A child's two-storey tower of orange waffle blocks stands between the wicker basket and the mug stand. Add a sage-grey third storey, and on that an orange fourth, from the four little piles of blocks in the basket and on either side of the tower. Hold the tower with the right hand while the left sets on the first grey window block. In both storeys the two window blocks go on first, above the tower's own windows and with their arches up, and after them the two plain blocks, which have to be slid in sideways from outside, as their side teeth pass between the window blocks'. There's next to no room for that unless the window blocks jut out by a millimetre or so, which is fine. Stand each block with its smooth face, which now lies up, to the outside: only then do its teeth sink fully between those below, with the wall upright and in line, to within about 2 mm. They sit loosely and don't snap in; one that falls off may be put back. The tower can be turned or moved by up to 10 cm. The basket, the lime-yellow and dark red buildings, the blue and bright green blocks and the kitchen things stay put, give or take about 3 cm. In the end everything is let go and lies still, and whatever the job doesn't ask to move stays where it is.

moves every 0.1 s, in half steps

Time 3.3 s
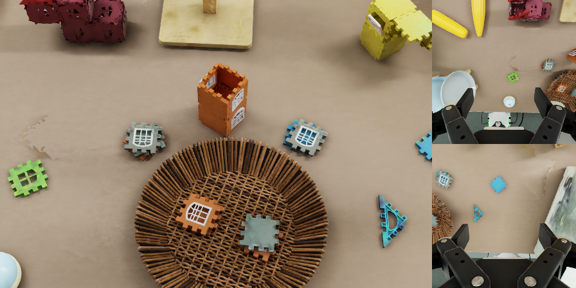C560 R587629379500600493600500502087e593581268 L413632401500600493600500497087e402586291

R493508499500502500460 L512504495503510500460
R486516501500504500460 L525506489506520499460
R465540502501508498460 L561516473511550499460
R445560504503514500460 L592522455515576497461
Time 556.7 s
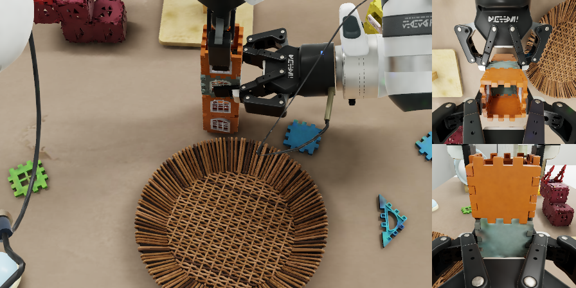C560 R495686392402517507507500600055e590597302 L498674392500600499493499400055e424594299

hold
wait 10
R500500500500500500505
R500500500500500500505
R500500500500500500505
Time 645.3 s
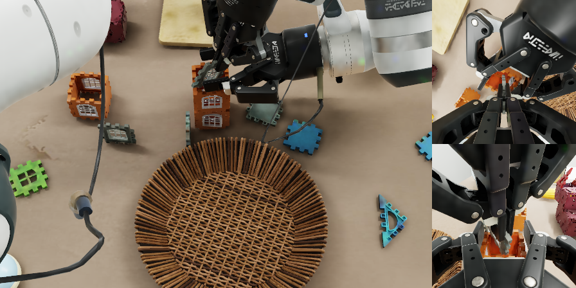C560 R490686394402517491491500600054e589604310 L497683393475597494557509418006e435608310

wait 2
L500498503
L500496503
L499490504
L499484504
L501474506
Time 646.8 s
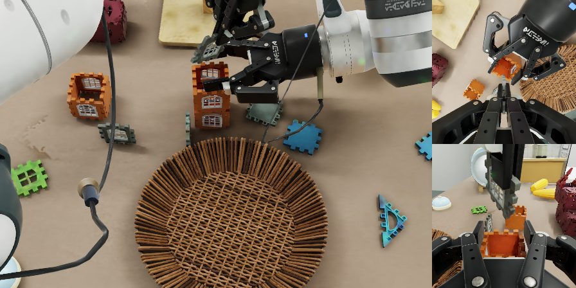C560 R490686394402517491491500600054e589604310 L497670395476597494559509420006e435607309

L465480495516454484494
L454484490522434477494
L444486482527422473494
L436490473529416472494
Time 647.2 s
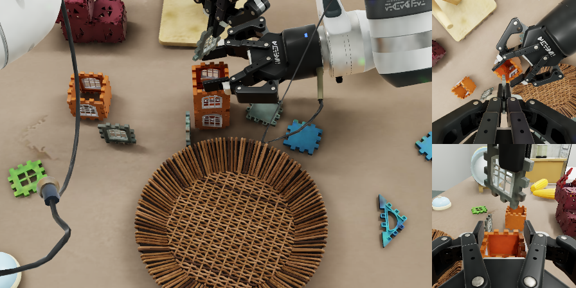C560 R490686394402517491491500600054e589604310 L495667396489599497580507441006e428600305

L432494466529414475494
L437498463526424478494
L443502463523436482494
L454504467517456486494
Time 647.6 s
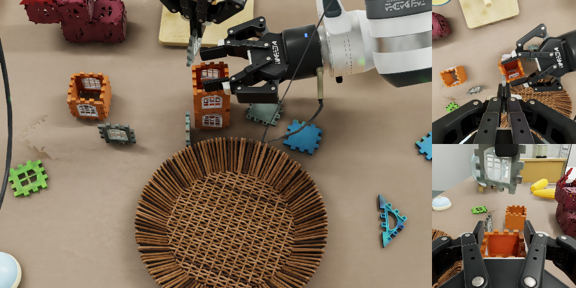C560 R490686394402517491491500600054e589604310 L489666394499600505596502472006e420590294

L464506475513470490494
L473506483508482494494
L481506489507488495494
L485506493505490497494
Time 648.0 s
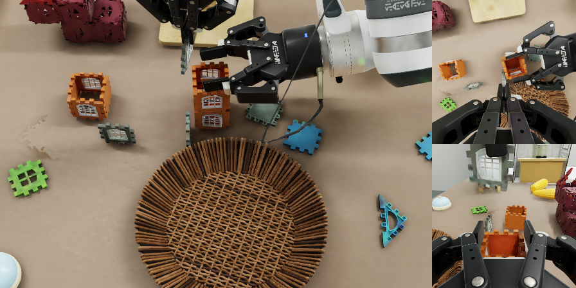C560 R490686394402517491491500600054e589604310 L487666392501600508598501479006e417587289

L487504497505492497494
L488504495504494498494
L490504494
L494504495
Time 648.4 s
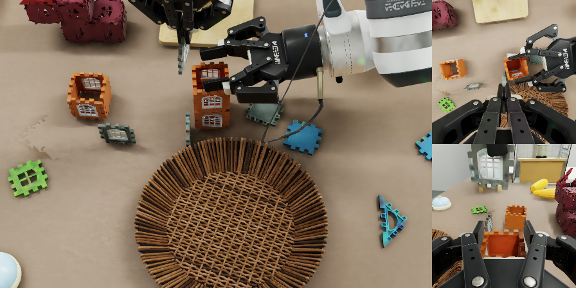C560 R490686394402517491491500600054e589604310 L486666392502599510598500482006e416586287

L498504496
hold
L503502503
L503502503
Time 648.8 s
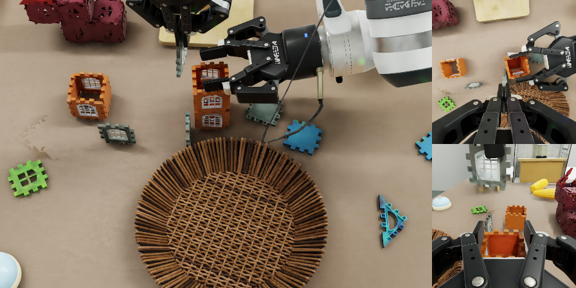C560 R490686394402517491491500600054e589604310 L485666391502599510598500482006e416586286

L503500503
L503500503
L503500503
L503500503
L503500503
L503500503
L503500503
L503500503
L503500503
L503500503
L503500503
L503500503
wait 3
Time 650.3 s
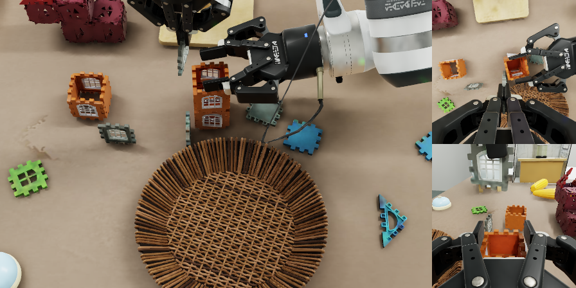C560 R490686394402517491491500600054e589604310 L486666392502599510598500482006e416586287

hold
hold
hold
R500500500500500500534
R500500500500500500534
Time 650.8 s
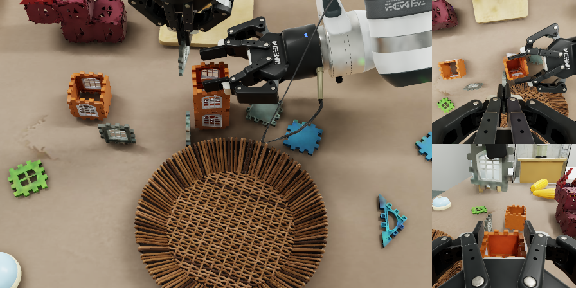C560 R490686394402517491491500600060e589604310 L486666392502599510598500482006e416586287

R500500500500500500533
R500500500500500500521
R500500500500500500509
hold
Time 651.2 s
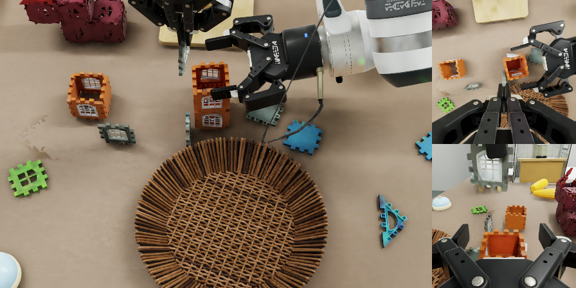C560 R490686394402517491491500600087e589604310 L486666391502599510598500482006e416586287

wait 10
R500504500
R500506500
R500512500
R500518500
R498522499
R498526499500502500500
R498530499
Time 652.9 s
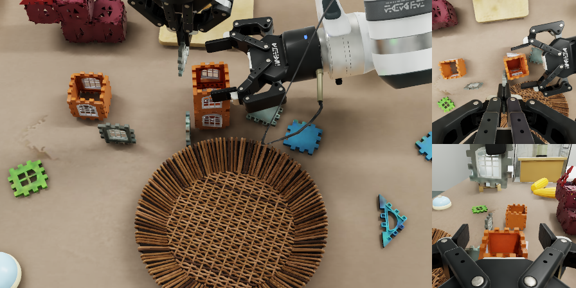C560 R490687394402517491491501600087e589604310 L486666391502600510598500482006e416586287

R497532500
R499530502503504500500
R497530503504504501500
R497532503504506501500
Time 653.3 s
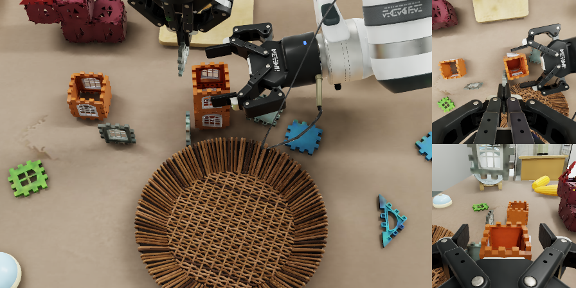C560 R490689393402517490490501600087e589605311 L486666391502600510598500482006e416586287

R496532505503506500500
R498530506503506500500
R496530507503506500500
R496532507504508498500
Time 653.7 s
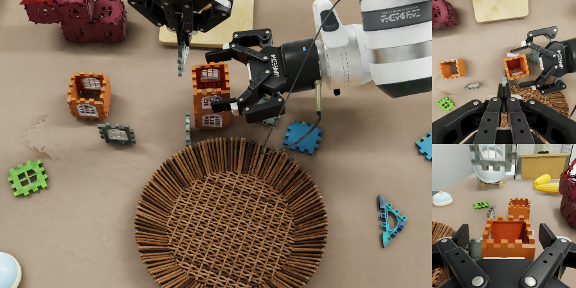C560 R490692392402517490490502600087e589606312 L486666391502600510598500482006e416586287

R497528510506508499500
R495528509504506501500
R495526509503506500500
R495524509503506500500
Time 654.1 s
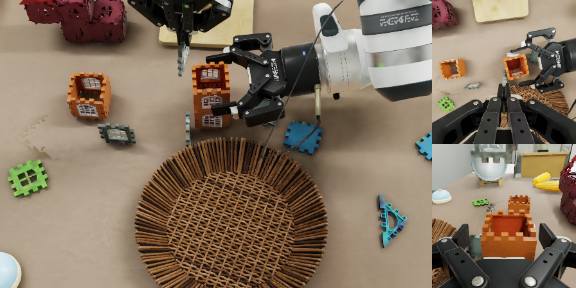C560 R490694392402517491491501600087e589607312 L486666391502600510598500482006e416586287

R495520509503506500500
R495516509504506498500
R495514512506506499500
R495514512506506499500
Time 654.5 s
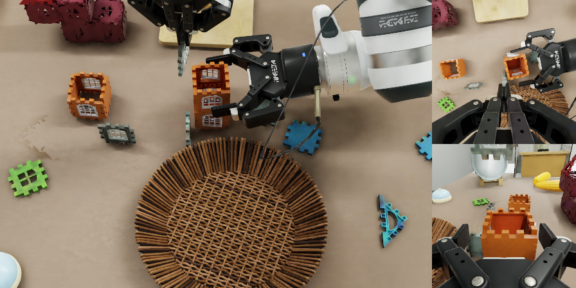C560 R490694392402517491491501600087e589607313 L486666391502600510598500482006e416586287

R495514512503506500500
R495514506
R495510503
R494506501
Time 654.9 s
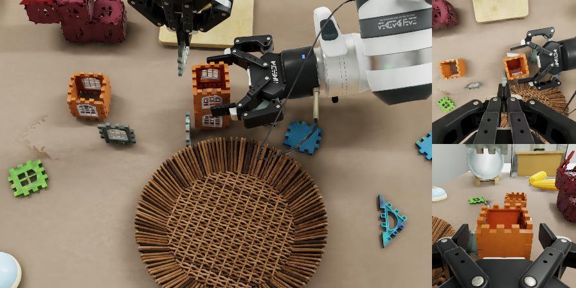C560 R490696394402517493493500600087e589607313 L486666391502600510598500482006e416586287

R496502499
hold
hold
hold
hold
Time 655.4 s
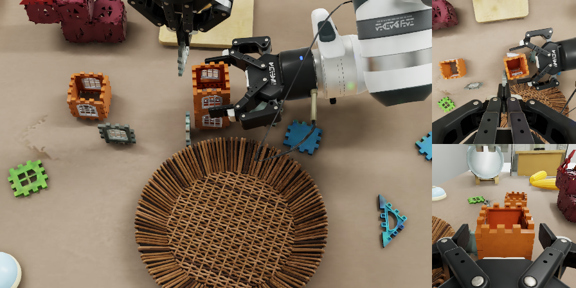C560 R490696393402517493493500600087e588608313 L486666391502600510598500482006e416586287

R502498501501500498488
R502498501501500498488
R500498500500500500488
hold
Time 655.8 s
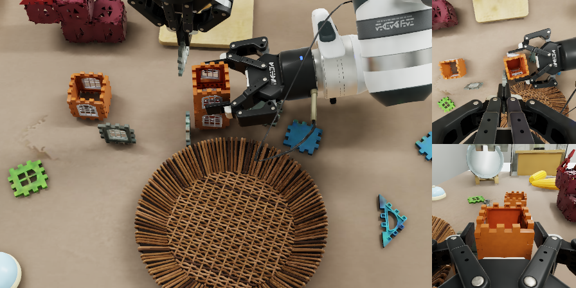C560 R490696394402517494493500600075e588608313 L486666391502600510598500482006e416586287

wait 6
R501498498500500500493
R501498498500500500493
R501498498500500500493
hold
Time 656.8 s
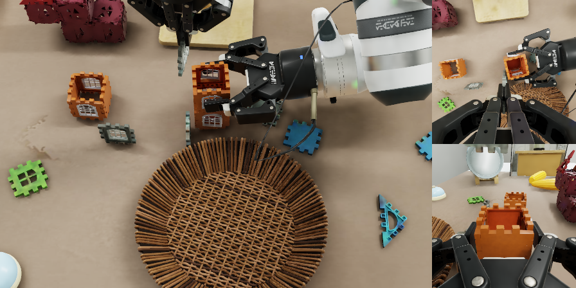C560 R490696394402517494493500600068e588607313 L486666391502600510598500482006e416586287

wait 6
R501500498500500500494
R501500498500500500494
R501500498500500500494
hold
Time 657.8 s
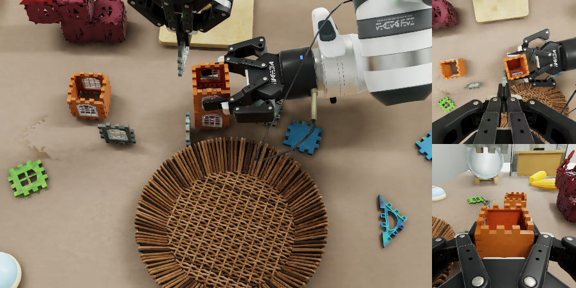C560 R490696394402517494493500600062e588607313 L486666391502600510598500482006e416586287

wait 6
R500502500500500500493
R500502500500500500494
R500500500500500500494
hold
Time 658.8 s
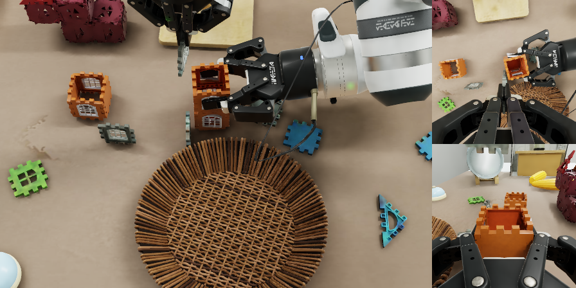C560 R490696393402517494493500600056e588607313 L486666391502600510598500482006e416586287

hold
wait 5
R500500500500500500460
R500500500500500500460
R500500500500500500460
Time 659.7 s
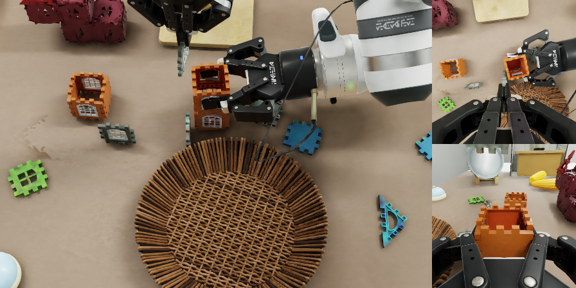C560 R490696393402517494494500600055e588607313 L486666391502600510598500482006e416586287

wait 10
R502500501
R500500503
R501498506
R501498508500502500490
R500498513500506500490
R500498516500510500490
R499498517500512500490
R497500516501514498490
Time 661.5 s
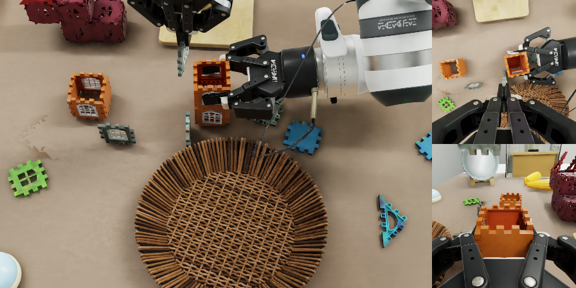C560 R490696396401516498498500600055e588607313 L485666391502600510598500482006e416586287

R497500513501516498490
R495500512503516497490
R495502506503512497490
R495502503500508497490
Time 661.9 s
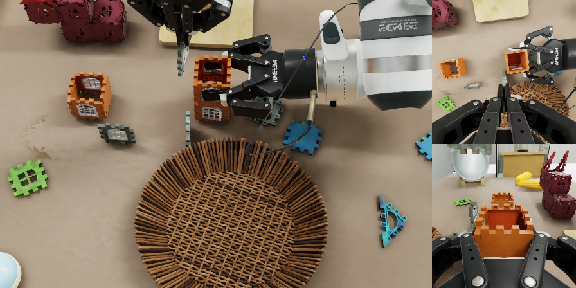C560 R490696398401516504504500600055e588606312 L485666391502600510598500482006e416586287

R494502501
R494504501
R494504501
R494504501
R494504501
R494504501
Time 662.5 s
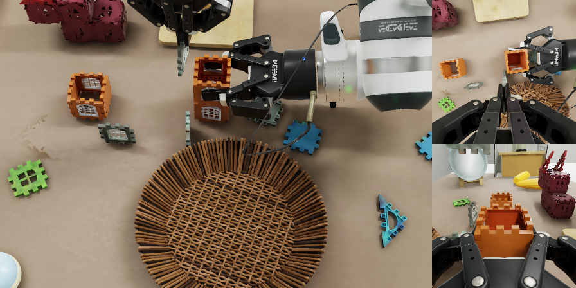C560 R490696398402517505506500600055e588606311 L485666391502600510598500482006e416586287

R494504501
R497504500
hold
hold
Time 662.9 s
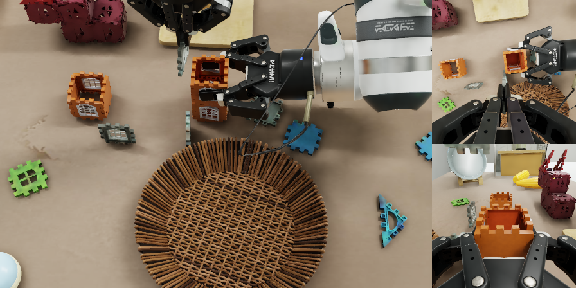C560 R489696398402517506506500600055e588605311 L485666391502600510598500482006e416586287

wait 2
L503500500500510500494
L506500499500518500494
L513500500501544498494
L521500499501568498494
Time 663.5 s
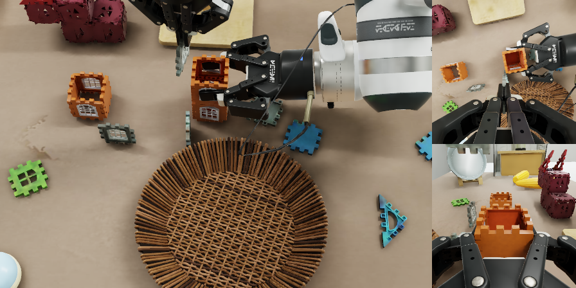C560 R489696398402517506506500600055e588605311 L486666391502599510595501470006e416586287

L531500497501592498494
L539502496500608497494
L547502497499618494494
L548504501498624493494
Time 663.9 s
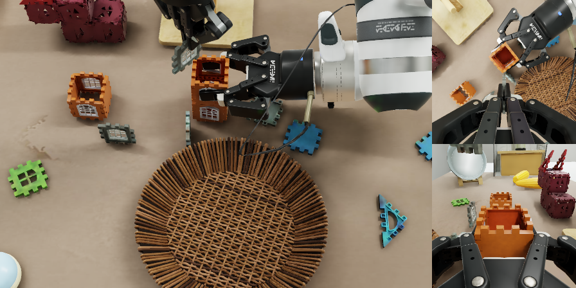C560 R490696398402517506506500600055e588605311 L488666389505600508567503426006e416586287

L549510504497624495494
L548518508497622495494
L543530507494606495494
L536536507494588495494
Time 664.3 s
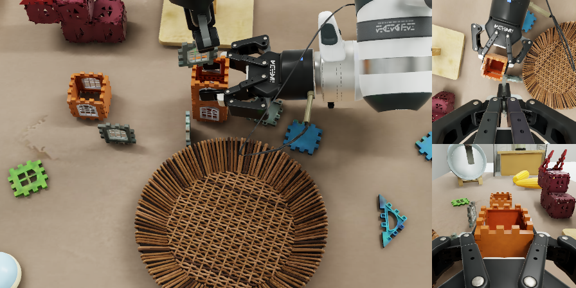C560 R490696398402517506506500600055e588605311 L492668389509599505516503401006e417587290

L528542507494560495494
L522542505494538495494
L520538507494522495494
L520536507495512493494
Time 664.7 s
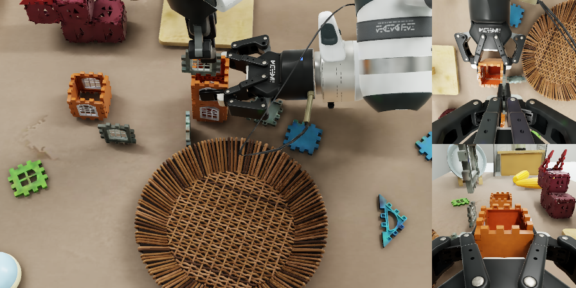C560 R490696398402517506506500600055e588605311 L493674389509600501496502400006e418589293

L520532507497506495494
L518528507498504493494
L516522506498502493494
L515518504497502495494
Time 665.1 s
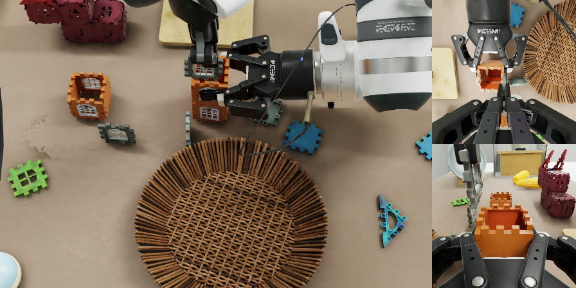C560 R490696398402517506506500600055e588605311 L494677390509600501495501400006e418590294

L514512502497502495494
L514510502497502495494
L514508502497502495494
L513508503497502495494
L513508503497502495494
L513506503
